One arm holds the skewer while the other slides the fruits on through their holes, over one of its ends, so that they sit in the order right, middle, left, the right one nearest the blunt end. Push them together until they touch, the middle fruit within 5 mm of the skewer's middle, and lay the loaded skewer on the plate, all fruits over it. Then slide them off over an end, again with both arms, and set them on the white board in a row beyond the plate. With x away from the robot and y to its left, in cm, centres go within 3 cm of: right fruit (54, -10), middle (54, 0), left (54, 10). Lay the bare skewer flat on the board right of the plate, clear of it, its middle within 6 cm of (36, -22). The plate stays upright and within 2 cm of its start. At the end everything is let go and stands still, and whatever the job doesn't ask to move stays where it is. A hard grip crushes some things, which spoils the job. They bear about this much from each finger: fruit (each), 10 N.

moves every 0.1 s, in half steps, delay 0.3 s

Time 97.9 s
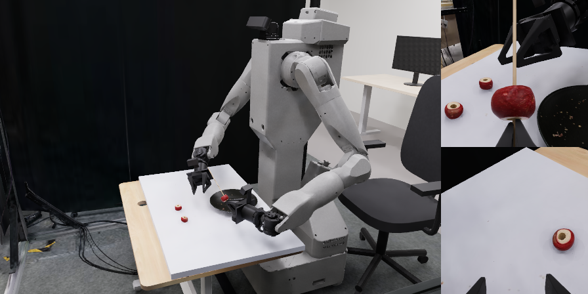C520 R478667585498533406406533513040e502642742 L504665561429500570570501571002e629641584

R551482486483502483500
R557488486483502483500e553524491
R561484483480502479500
R554486485481502482500
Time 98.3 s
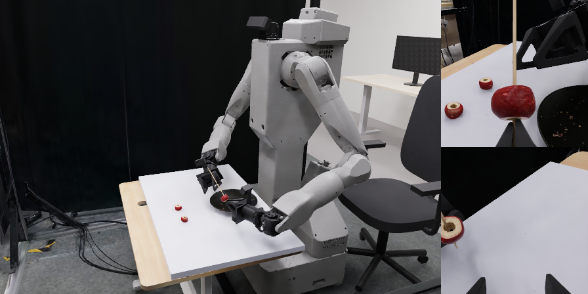C520 R489665582501520402411545509040e511646742 L504665561429500570570501571002e629641584

R548494476488500487500
R529494471491502490500
R520492467492502493500
R512492477493500495500
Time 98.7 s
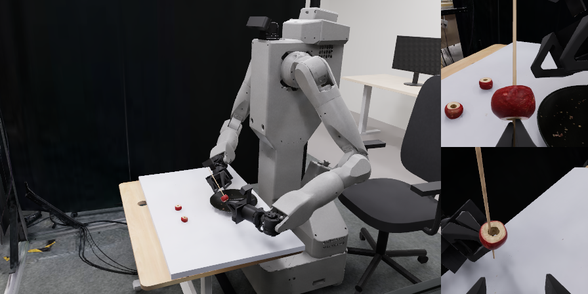C520 R500663580502510400417556504040e519650740 L504665561429500570570501571002e629641584

R506498481
R499502480
R497502481
R499498482
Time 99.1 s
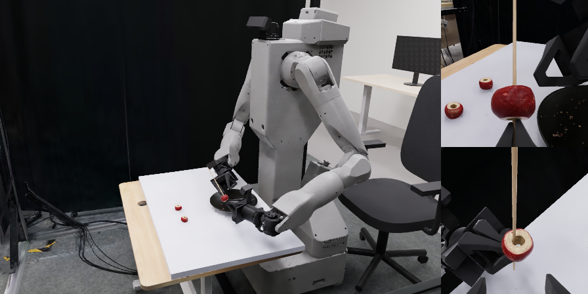C520 R503661574501505400419559502040e522652735 L504665561429500570570501571002e629641584

R499496482
R499500482
R499502482
R499500487
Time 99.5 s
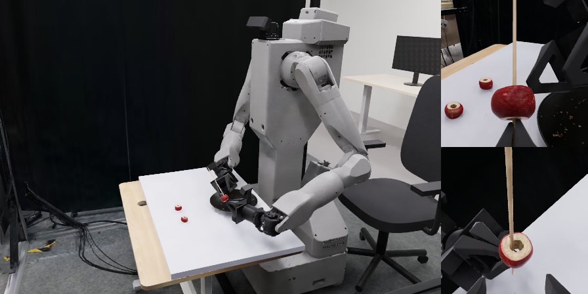C520 R502662571501505400419559502040e523652732 L504665561429500570570501571002e629641584

R499498493
hold
hold
hold
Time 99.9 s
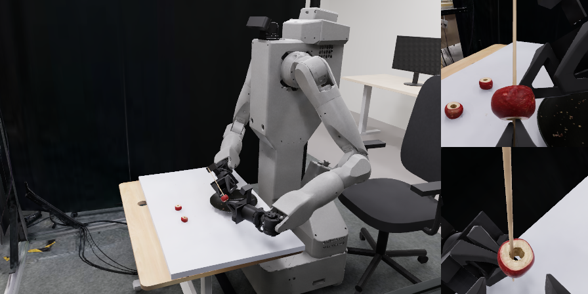C520 R502662569501505400419559502040e523652730 L504665561429500570570501571002e629641584

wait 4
R500498485
R498498467
R500494461
R503492467
R502496479500500500496
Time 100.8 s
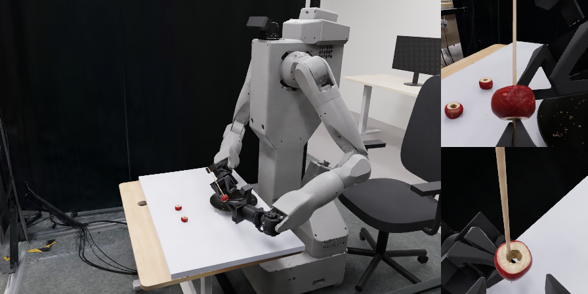C520 R502663567501506400419559502040e522652728 L504665561429500570570501571002e629641584

R500502489
R500502496500500500490
R498502499500500500492
hold
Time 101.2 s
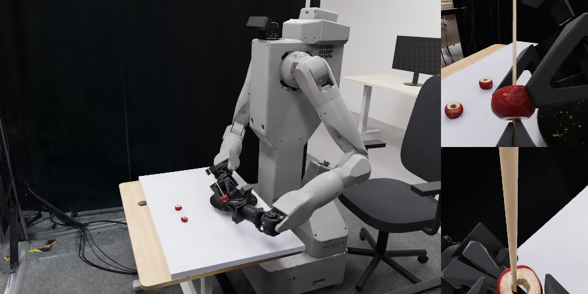C520 R502661562501505400420559502037e522652723 L504665561429500570570501571002e629641584

hold
hold
hold
R486478514
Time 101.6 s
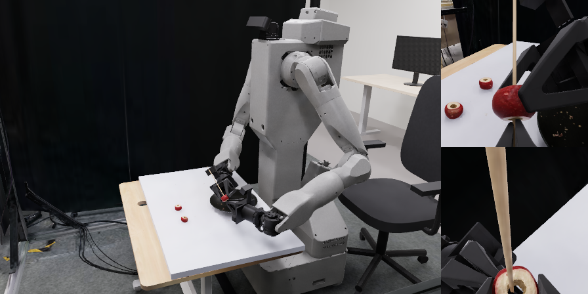C520 R502662562501505400420559502030e521652724 L504665561429500570570501571002e629641584

R471456529
R456434545
R442428554
R440426558
R445428557
R447430556
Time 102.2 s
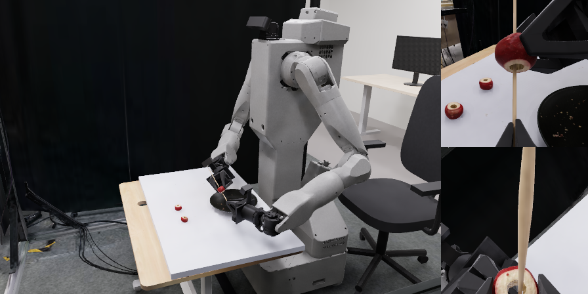C520 R495650568501504400420559501030e518650729 L504665561429500570570501571002e629641584

R450432555
R449460553507500505500
R449490551510500508500e475482542
R449526546514498512500e474482539
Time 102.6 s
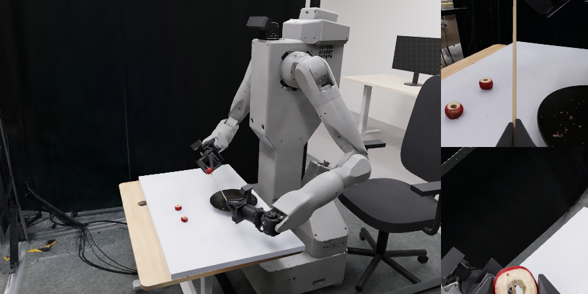C520 R484636579501504400420560502030e511647737 L504665561429500570570501571002e629641584

R455548542519498516500
R458560539521498517500
R454554540520498519500
R453552542522496520500
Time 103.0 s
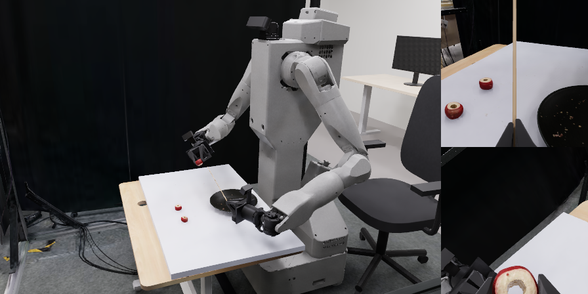C520 R475638588501513401415552506030e505643744 L504665561429500570570501571002e629641584

R457544537519498518500
R455544538519498518500
R456548539522496520500
R460544536521498517500
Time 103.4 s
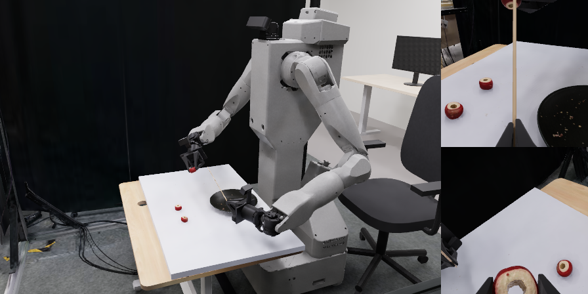C520 R466648595500527404409539511030e500639750 L504665561429500570570501571002e629641584

R453540537519498518500
R454546540520498519500
R459544537519498516500
R456544539519498516500
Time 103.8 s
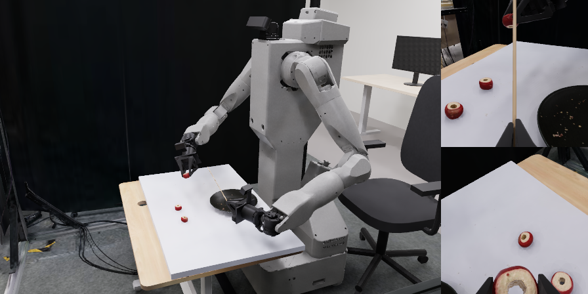C520 R459656601498539408404525513030e494634754 L504665561429500570570501571002e629641584

R456548539520498519500
R457544537519498516500
R462548530516498513500
R468554521514498512500
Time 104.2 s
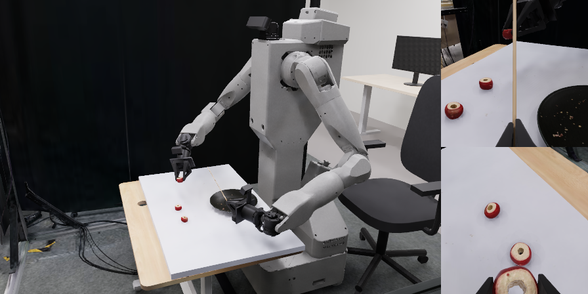C520 R451666608494552415402511514030e490630756 L504665561429500570570501571002e629641584

R474554517513500512500
R487544506507500505500
R497534497
R499528491
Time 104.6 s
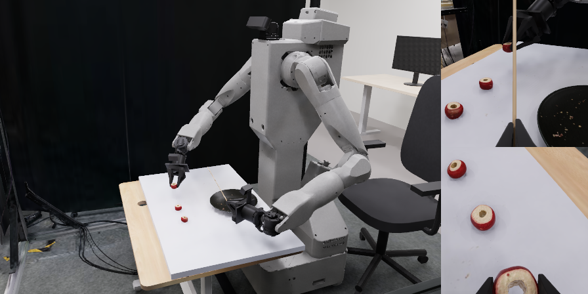C520 R445677613489560421401500513030e488628757 L504665561429500570570501571002e629641584

R502524494
R501520496
R503518499
R503518499
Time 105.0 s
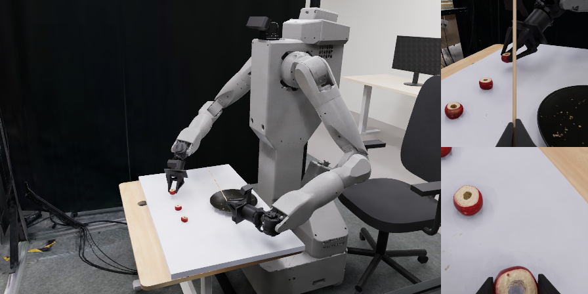C520 R444682612489561421401499513030e488629755 L504665561429500570570501571002e629641584

R504518500
R504520501
R504516501
R504510501
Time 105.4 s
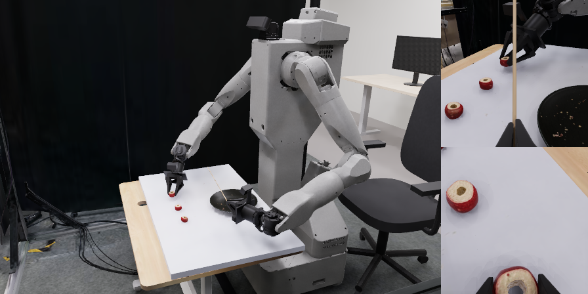C520 R443685612489560421401499514030e488629754 L504665561429500570570501571002e629641584

R504506501
R504504500
R504504501
R504502500
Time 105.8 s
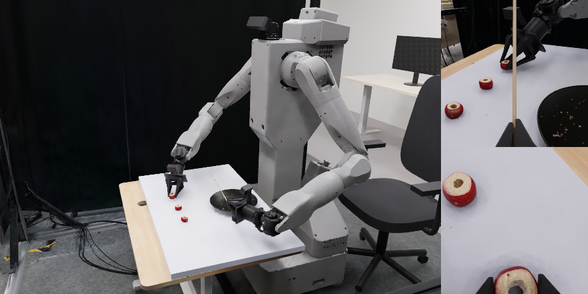C520 R443687612489560421401499513030e488630753 L504665561429500570570501571002e629641584

R504504501
R504502501
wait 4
R500500500500500500511
R500500500500500500511
R500500500500500500508
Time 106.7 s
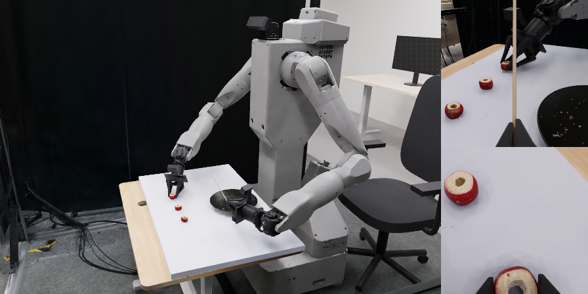C520 R444687612489561421401500513030e489630753 L504665561429500570570501571002e629641584

hold
hold
hold
hold
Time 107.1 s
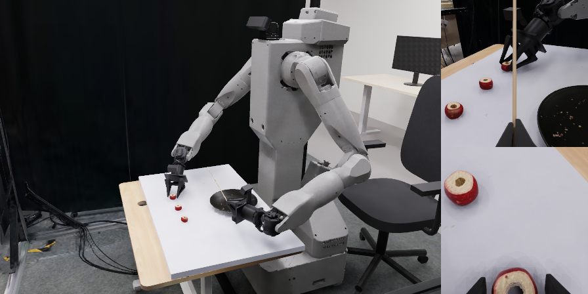C520 R444687612489561421401500513041e489630753 L504665561429500570570501571002e629641584

R500486500
R500472500
R501462503 L495500528496498494499
R495460507 L491502559490496487499
R493470508 L497500561491498490499
R492468520497502501500 L498504564492498488499
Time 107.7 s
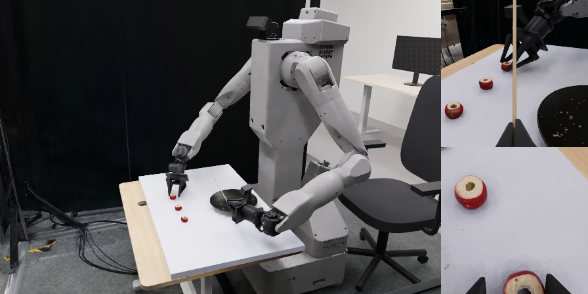C520 R446684611490561421401500512041e488629754 L503666562428503569569501572002e631641584

R494462532 L493506566491494485499
R489458543497502501500 L493500577488494487499
R489476532 L497500557495498491499
R491486539496502500500 L498502553495498491499
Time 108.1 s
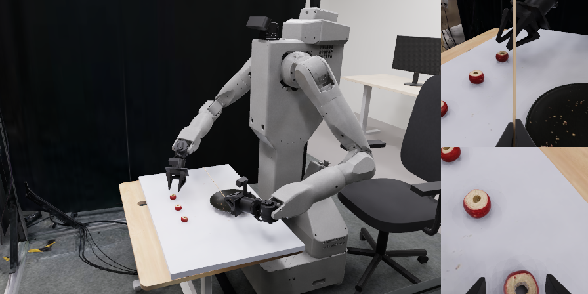C520 R445677614490559420401500512041e488627758 L501666573426515566566500575002e636639587

R490484552493502501500 L491504559490494487499
R490482567493502501500 L489496575488494487499
R487492553 L498498559495498491499
R484488552496504500500 L496500552495498491499
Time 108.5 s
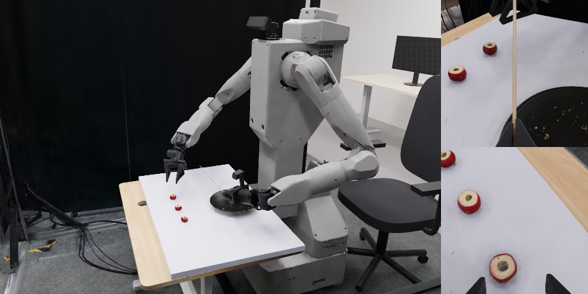C520 R443671622488556418401499513041e488624766 L499667584425526561564501577002e640639591

R489480554491502501500 L491504555490494487499
R488474562491502501500 L489498575488494487499
R487494553 L495496556495498491499
R486492550496504500500 L493500549495496491499
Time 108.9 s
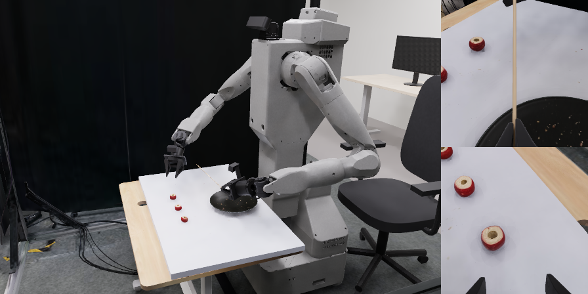C520 R441668632487552416401499515041e491621776 L498668596426537557561501579002e642639594

R490480552491502501500 L489504554492494488499
R490478563491502501500 L486500576490494487499
R485492552 L488494556496498494499
R486490550497502501500 L484494545495496496499
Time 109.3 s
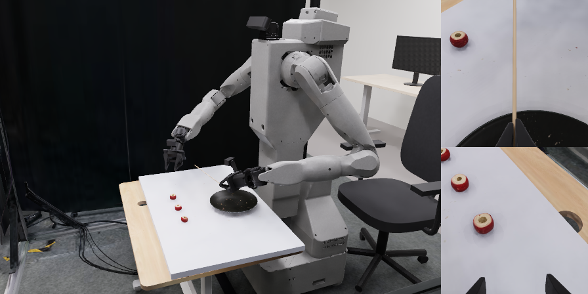C520 R439665642486548414401499516041e493616784 L497669607428547551558501581002e643640598

R490482552494502500500 L481502548491492490499
R490480563491502501500 L482504572492494488499
R486490550 L487494555
R486492550497504501500 L481498542495494496499
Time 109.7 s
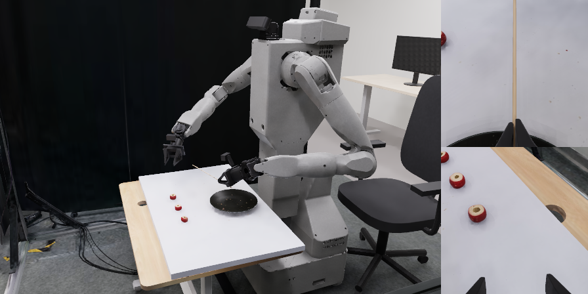C520 R436662652484545412402500517041e496611792 L495671618430556545555501583002e641642601

R489482554494502500500 L479506548493492491499
R489480565491502501500 L476506575496494490499e465522533
R486490550 L481496553
R493498523 L480502539495496496499
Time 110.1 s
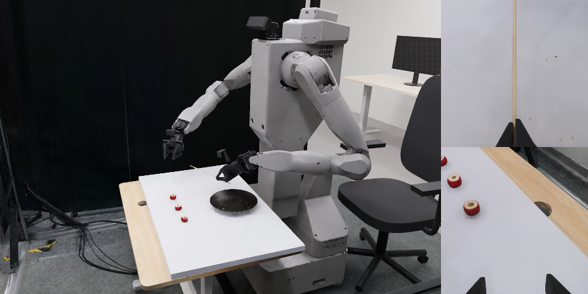C520 R434659662483540410402500518041e498606799 L492673630433562540552501585002e638645606

L478512545492492493499
R501498496 L475510572495494491499
R501498496 L482502555500496494499
L483522532499496497499e482510549
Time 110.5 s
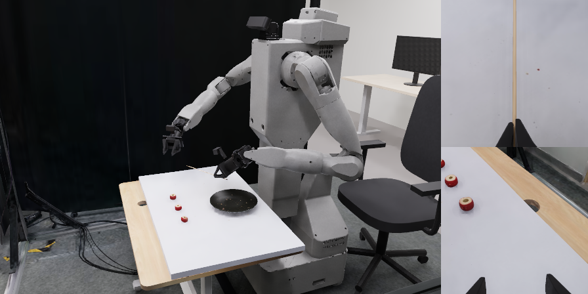C520 R431657669481539410402499520041e500602804 L489674640434567535549503587002e633648612

L482546523495494496499e485508554
L488542530498496495499
L498534527
L498540506
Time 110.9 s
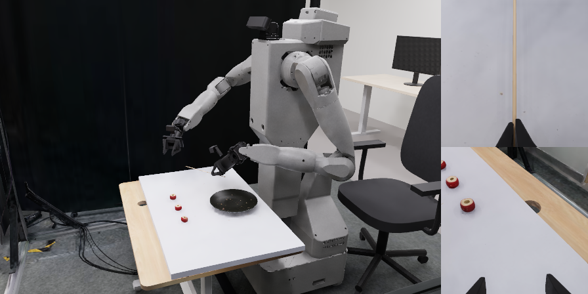C520 R432657669481539410402499520041e500602803 L486679648436570531547503588002e629650620

L499542493
L503534499e505498526
L501516503e503498529
L499508504
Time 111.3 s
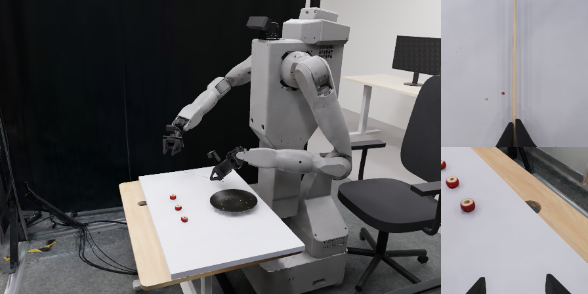C520 R432657669481539410402499520041e500602803 L486687652437571532547502588002e628651625

L499504504503500499514
L501504503503500499514
L499504502500500500511
L499504497
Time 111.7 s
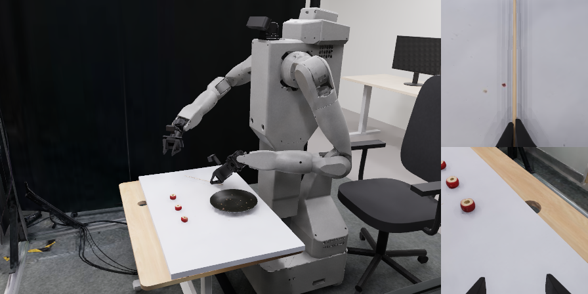C520 R432657669481539410402499520041e500602803 L485689652437570533547501588004e628651627

L499504497
L499504497
hold
L501482498
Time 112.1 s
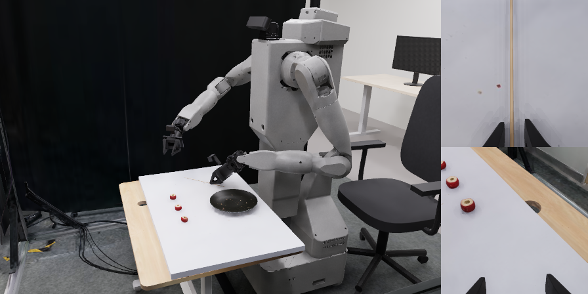C520 R432657669481539410402499520041e500602803 L486689653437570534548501588014e628651627

L501462498
L511446494
L520440493e520492508
L519460495e519492516
L522474494
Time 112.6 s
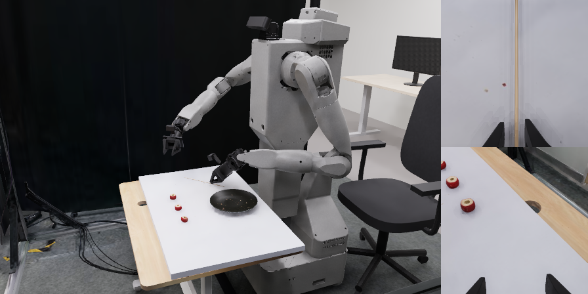C520 R432657669481539410402499520041e500602803 L486684652437571532546501589014e629650628

L522470500
L520466497
Re504506500 L512480496e510496496
L512486498e509496504
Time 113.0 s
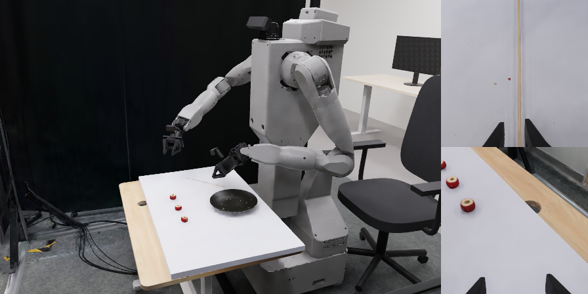C520 R432657669481539410402499520041e500602803 L490677650437571532547502588014e632649628

R502504501 L511484500
L512482498
Re500500500 L507486503e507498483
L508486501
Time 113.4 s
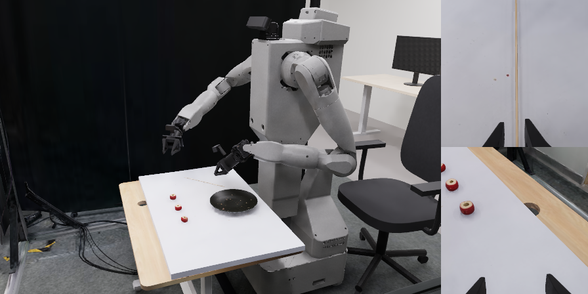C520 R432657669481538410402499520041e501603803 L492675648437571532547502588014e634649628

L510486497
L509482499
L509484499e508496507
L508490501e507498509
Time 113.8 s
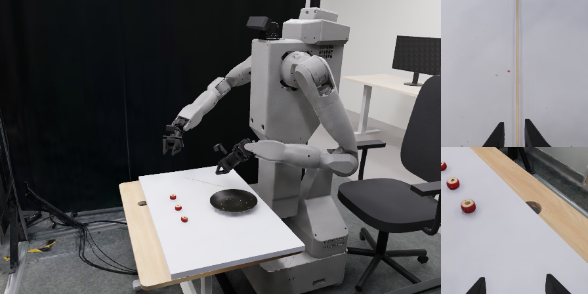C520 R432657669481539410402499520041e501603803 L493673648437571532546502589014e635648626

L504494501
L500492506
L500492506
L500492506
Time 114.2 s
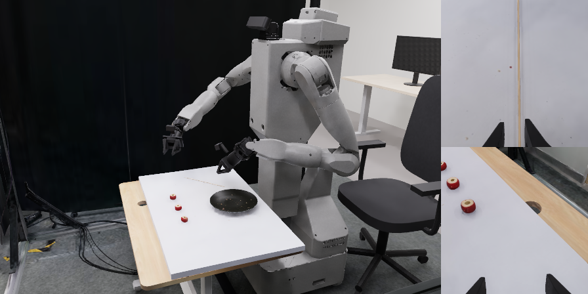C520 R432657669481539410402499520041e501603803 L494672647437571531547502588014e636648626

L500492506
L500494504
L501496503
hold
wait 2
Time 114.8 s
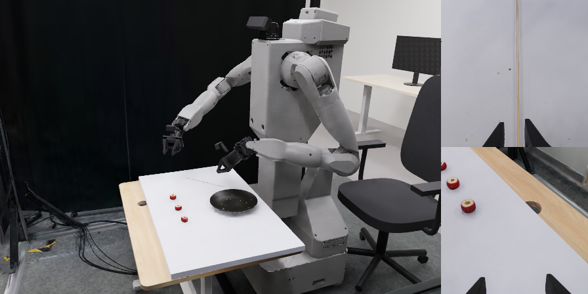C520 R432657669481539410402499520041e501603803 L494671647437571532547502588014e636648627

hold
hold
hold
hold
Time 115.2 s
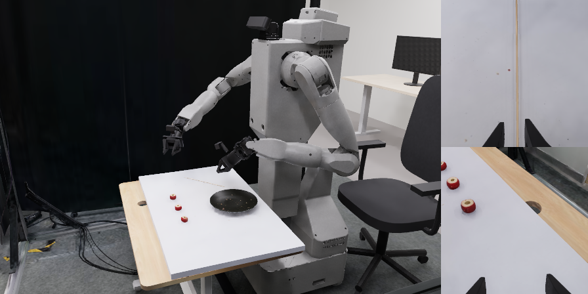C520 R432657669481539410402499520041e501603803 L494671647437571532547501588014e636648627

hold
hold
hold
hold
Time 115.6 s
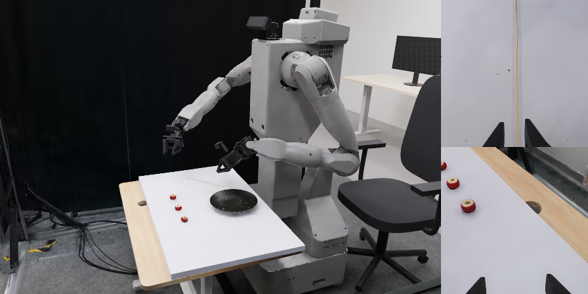C520 R432657669481539410402499520041e501603803 L494671647437571532547501588014e636648627

hold
hold
hold
hold
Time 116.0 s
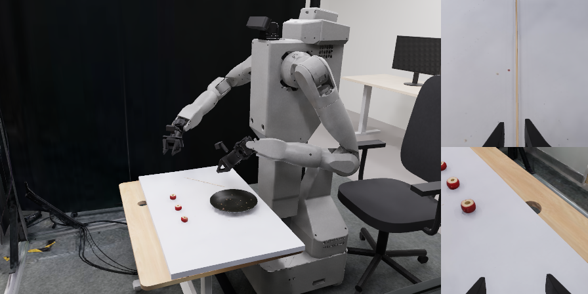C520 R432657669481539410402499520041e501603803 L494671647437571532547501588014e636648627

done
